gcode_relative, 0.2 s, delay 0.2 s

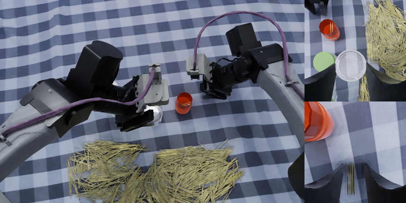R 470 -118 18, -2 63 -78, 100 3 0, 34. L 343 34 164, 10 -80 -60, -99 -14 2, 46. Camera 155 12 757, 34 3 -94, 7 -100 -1

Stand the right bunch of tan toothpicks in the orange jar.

T1 G91 G1 X0.3 Y0.2 Z0.2 A0.1 B-0.2 C0.0 S18.2
T2 G91 G1 X0.0 Y0.0 Z0.0 A0.0 B0.0 C0.0 S39.9
